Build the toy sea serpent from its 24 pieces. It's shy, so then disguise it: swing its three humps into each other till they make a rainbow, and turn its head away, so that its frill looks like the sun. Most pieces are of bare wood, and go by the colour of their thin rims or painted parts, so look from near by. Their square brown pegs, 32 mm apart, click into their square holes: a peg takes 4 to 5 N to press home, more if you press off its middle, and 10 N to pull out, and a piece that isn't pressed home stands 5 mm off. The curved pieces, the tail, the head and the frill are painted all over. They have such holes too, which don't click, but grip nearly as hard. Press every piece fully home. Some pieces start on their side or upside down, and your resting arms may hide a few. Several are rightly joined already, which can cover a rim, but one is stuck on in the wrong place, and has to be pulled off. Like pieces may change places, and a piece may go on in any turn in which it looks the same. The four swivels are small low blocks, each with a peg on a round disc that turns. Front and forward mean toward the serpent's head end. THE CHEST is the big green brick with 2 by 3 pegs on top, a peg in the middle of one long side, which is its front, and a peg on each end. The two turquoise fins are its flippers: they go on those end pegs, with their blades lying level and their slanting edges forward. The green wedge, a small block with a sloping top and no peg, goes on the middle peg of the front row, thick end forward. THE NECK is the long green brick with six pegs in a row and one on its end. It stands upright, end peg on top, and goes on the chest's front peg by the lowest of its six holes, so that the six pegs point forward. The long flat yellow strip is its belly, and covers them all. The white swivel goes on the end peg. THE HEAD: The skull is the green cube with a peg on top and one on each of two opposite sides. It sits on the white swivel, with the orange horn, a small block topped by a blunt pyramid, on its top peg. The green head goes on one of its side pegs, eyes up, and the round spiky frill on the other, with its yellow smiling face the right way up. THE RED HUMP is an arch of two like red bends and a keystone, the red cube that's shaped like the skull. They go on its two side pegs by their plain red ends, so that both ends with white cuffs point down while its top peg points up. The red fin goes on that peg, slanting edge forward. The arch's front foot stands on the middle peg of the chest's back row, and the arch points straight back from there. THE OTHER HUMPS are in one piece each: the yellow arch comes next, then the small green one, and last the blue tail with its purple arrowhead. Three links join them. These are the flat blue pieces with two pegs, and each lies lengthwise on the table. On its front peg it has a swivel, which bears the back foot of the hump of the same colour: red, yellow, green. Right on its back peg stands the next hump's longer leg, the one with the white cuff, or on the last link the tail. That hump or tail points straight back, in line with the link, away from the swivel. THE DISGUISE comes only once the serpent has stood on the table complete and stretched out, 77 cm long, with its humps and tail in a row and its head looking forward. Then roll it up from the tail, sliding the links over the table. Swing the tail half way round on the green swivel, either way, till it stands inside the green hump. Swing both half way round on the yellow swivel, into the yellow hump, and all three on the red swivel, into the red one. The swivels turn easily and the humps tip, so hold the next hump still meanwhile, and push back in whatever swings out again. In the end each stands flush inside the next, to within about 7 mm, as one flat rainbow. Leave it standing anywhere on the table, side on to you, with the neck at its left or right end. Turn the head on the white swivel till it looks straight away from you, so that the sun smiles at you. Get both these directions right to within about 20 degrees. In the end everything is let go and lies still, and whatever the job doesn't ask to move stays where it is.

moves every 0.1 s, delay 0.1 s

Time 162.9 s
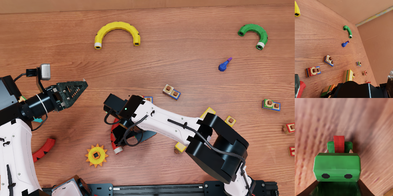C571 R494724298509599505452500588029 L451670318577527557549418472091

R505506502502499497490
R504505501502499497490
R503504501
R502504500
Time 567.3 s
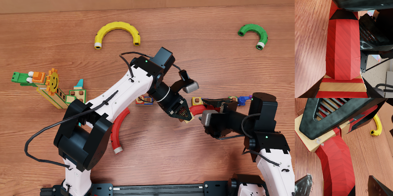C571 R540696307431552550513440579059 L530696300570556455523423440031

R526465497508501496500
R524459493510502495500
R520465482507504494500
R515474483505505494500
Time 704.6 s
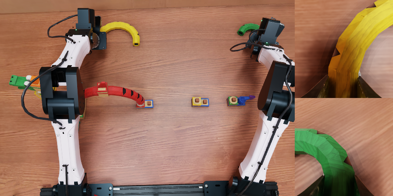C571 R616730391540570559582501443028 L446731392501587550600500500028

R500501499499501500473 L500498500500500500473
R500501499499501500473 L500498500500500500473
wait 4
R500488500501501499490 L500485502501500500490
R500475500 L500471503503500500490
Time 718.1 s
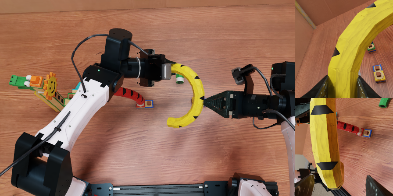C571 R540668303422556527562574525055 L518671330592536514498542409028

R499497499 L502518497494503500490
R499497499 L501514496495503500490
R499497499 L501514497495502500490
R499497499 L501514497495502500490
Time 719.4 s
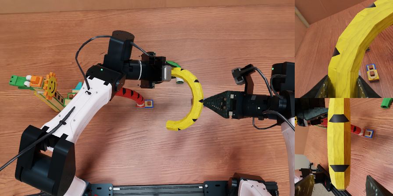C571 R539667303421555527561575525055 L519675329593536511496538407028

L499503499
L499503499
L499503499
L499503499
L500503499
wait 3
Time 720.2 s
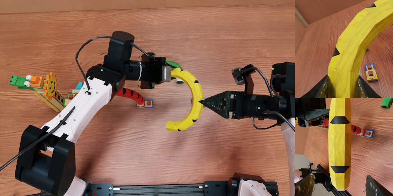C571 R539667303421555527561575525055 L519676329593536510496537407028

hold
R492504501
R486507503500499500500
R488509500
R491511501495502500500
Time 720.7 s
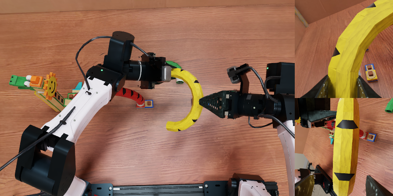C571 R536668304420554527560574531055 L519676329593536510496536407028

R492512503496503499500
R492512503496503499500
R496511501495503499500
R498510502495503498500
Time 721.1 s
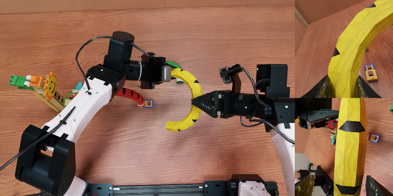C571 R532670305419553527559575531055 L519676329593536510496536407028

R498509503496503498500
R497510503497503498500
R497511503496503498500
R498510503496503498500
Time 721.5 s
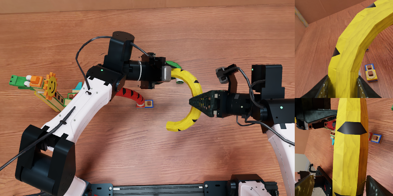C571 R530671305419553526559575530055 L519676329593536510496536407028

R500508503497503498500
R502508503497503498500
R503507503497503498500
R503506503497502498500
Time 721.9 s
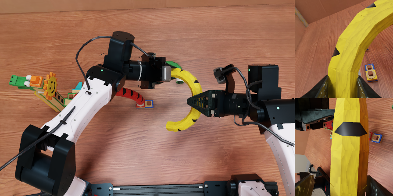C571 R529672306419553526559576528055 L519676329593536510496536407028

R503506502498502497500
R503506503498502497500
R503506503498502498500
R503505502498502498500
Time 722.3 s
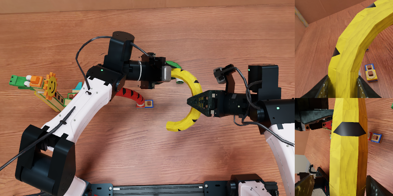C571 R529672306420553526559575528055 L519676329593536510496536407028

R503505502498502498500
R503505502498502498500
R503505502498502498500
R503505502498502498500
R502505502498502498500
R502504502
R501503501
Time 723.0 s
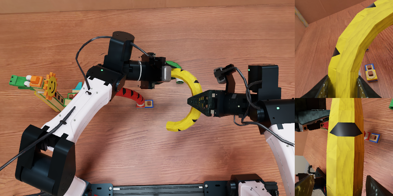C571 R530673306421554527561575527055 L519676329593536510496536407028

R501503501
R500503501
R500503501
R500503501
R500502500
R500502500
R500502500
R500502500
R500502501
R500502500
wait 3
R500502500500499500460
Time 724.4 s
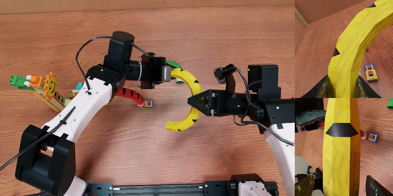C571 R530673306421555527561575526055 L519676329593536510496536407028

R500501500500499500460
R500501500500499500466
R499500500500499501474
R499500500500499501473
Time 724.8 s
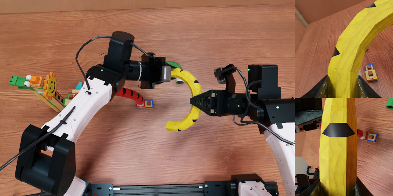C571 R530673306422556527562574526028 L519676329593536510496536407028

R499500500500499501473
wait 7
L500498500501500500532
L500499500501500500532
L500499500501500500525
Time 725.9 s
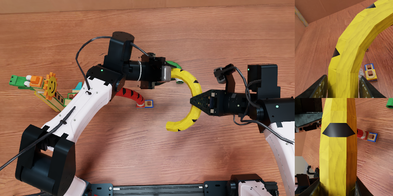C571 R530674306421556526561575525028 L519676329593536510496536407059

R500496499 L499499501
R500496499 L498499502
R500496499 L498499502
R500496499 L488489500502500500500
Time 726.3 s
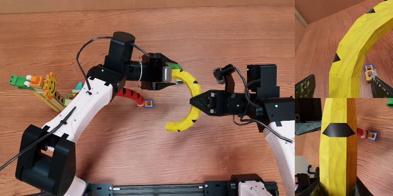C571 R530674306421555526561575525028 L519676329593536510496536407059

R500497500 L477478498504500499500
R500497500 L471467497507500498500
R500497499 L464464495509495496500
R500497499 L462471490508490496500
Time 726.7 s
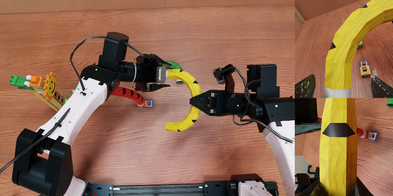C571 R530674306421555526561575525028 L514675328592537510496534406059

R500497499 L473489486503484496500
R500497499 L485504487499480496500
R499489503503497497490 L492513492494479497500
R499481506505494495490 L494516496491480498500
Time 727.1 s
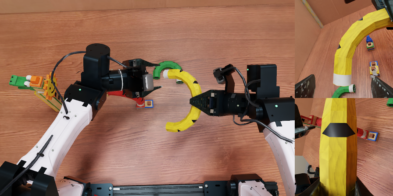C571 R530675306421556525561575525028 L507670323592529525510543410059

R498472512509491493490 L495514500492481499500
R498466518514490492490 L495512501494482499500
R498469517514487489490 L495516500496478498500
R498473515514484486490 L494521498496475497500
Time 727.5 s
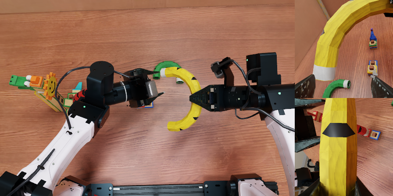C571 R529669307422559519562572531028 L508674321589529537524538411059

R498479516515481485490 L493528497494471496500
R498483516517479484490 L492530499494469496500
R499489516517479484490 L490536502493467497533
R500494516516479483490 L487540504492466498533
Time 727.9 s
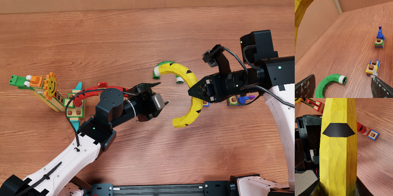C571 R528663310427568509563561547028 L510683316581525553543535417068

R501495513513485487490 L485530509494473499515
R501498513513485487490 L484532509494472499500
R501499513512484486490 L485530505496471498500
R500501515514481485490 L487538500496469498500
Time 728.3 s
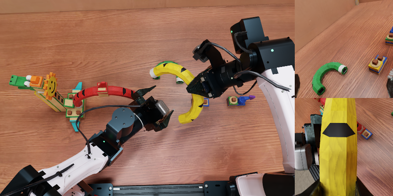C571 R527663313436577501559548565028 L512692313568525569563529428091

R500504516516480484490 L483543500495466499500
R501505515517480483490 L482544502496464498500
R501504514518480483490 L481543503497463497500
R502505515517480483490 L484543505498463495500
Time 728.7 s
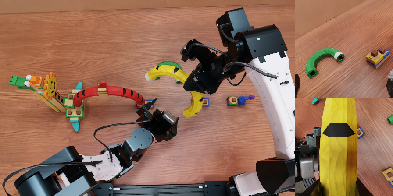C571 R525666315446584499550533580028 L514704310553526580577525441091

R503506515516481483490 L489540507499463493500
R504504513512487487490 L491520510502471493500
R504506513511487486490 L483506509503479495500
R503508514511485485490 L475502505502486499500
